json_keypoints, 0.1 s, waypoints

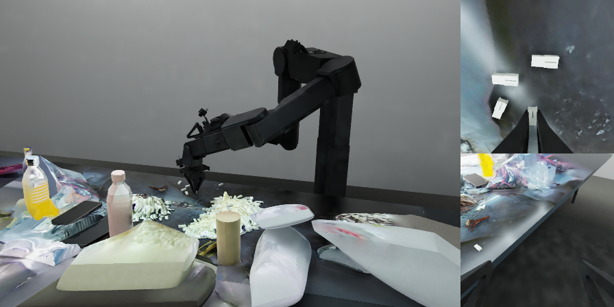R 437 -236 126, 92 -2 -39, -1 -100 2, 99. L 508 26 12, 0 0 -100, -93 -37 -1, 8. Camera 1005 1739 811, -33 -88 -34, -94 35 0
{"right": {"points": [326.8, -234.0, 173.3, 437.8, -176.3, 125.2, 436.5, -295.7, 127.2]}, "left": {"points": [507.8, 25.2, 132.1, 495.5, 20.4, 12.0, 521.2, 30.7, 12.1]}}

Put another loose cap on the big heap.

{"right": {"points": [326.8, -231.8, 172.3, 437.7, -174.0, 124.1, 436.5, -293.4, 126.1]}, "left": {"points": [503.5, 50.1, 158.6, 491.7, 44.6, 38.6, 515.2, 54.1, 38.5]}}
